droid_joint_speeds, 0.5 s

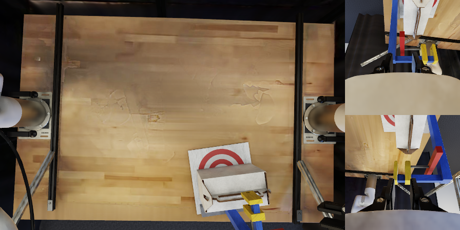R joints 5 -65 26 42 15 67 13, -198 -285 418, -9 61 -79, -99 -15 0, 22. L joints -9 22 -39 108 46 68 -59, -316 -65 410, 9 -61 -79, 99 15 0, 33. Camera -20 20 860, 3 0 -100, 2 -100 0

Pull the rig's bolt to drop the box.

done
